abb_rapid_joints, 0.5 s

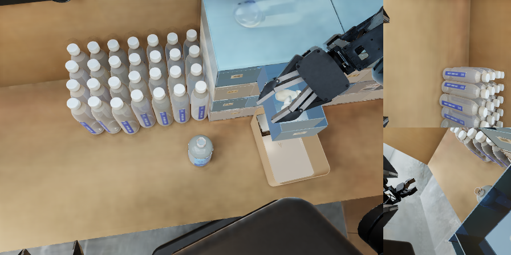R joints 39 -79 -53 -138 132 -12 -71, 283 -189 414, -3 78 -63, -91 -29 -31, 36. L joints 56 11 42 -160 27 51 -28, 255 320 204, 78 -24 -57, -28 -96 3, 107. Camera 165 22 844, 31 -14 -94, -42 -91 0
T_ROB_R: MoveAbsJ [39.3,-79.3,-53.1,-138.3,132.0,-12.2,-71.4], vmax, fine, tool0;
T_ROB_R: g_MoveTo 36.5;
T_ROB_L: MoveAbsJ [56.4,10.8,42.0,-160.1,27.4,50.7,-28.3], vmax, fine, tool0;
T_ROB_L: g_MoveTo 106.6;

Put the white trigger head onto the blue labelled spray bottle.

T_ROB_R: MoveAbsJ [24.1,-103.8,-28.0,-125.7,151.4,14.1,-78.8], vmax, fine, tool0;
T_ROB_R: g_MoveTo 37.2;
